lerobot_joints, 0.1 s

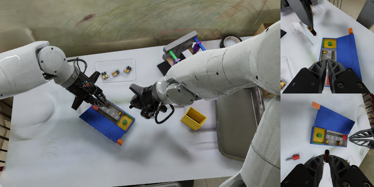R joints 44 -78 -76 -121 33 -15 -7, 340 -35 113, 9 51 -85, 50 72 48, 12. L joints -17 -55 50 -86 -52 -22 -56, 359 80 97, -35 -52 -78, -80 59 -4, 0. Camera 102 -4 864, 34 -6 -94, -12 -99 2
{"right_j1.pos": 43.6, "right_j2.pos": -78.1, "right_j3.pos": -76.1, "right_j4.pos": -121.0, "right_j5.pos": 32.7, "right_j6.pos": -14.9, "right_j7.pos": -7.1, "right_grip.pos": 15, "left_j1.pos": -17.1, "left_j2.pos": -55.3, "left_j3.pos": 49.7, "left_j4.pos": -85.7, "left_j5.pos": -51.6, "left_j6.pos": -22.2, "left_j7.pos": -56.1, "left_grip.pos": 0}

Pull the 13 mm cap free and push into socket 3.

{"right_j1.pos": 36.3, "right_j2.pos": -81.6, "right_j3.pos": -73.2, "right_j4.pos": -108.1, "right_j5.pos": 24.1, "right_j6.pos": -24.9, "right_j7.pos": -6.0, "right_grip.pos": 0, "left_j1.pos": -13.8, "left_j2.pos": -61.7, "left_j3.pos": 49.4, "left_j4.pos": -74.4, "left_j5.pos": -47.2, "left_j6.pos": -33.4, "left_j7.pos": -65.0, "left_grip.pos": 0}
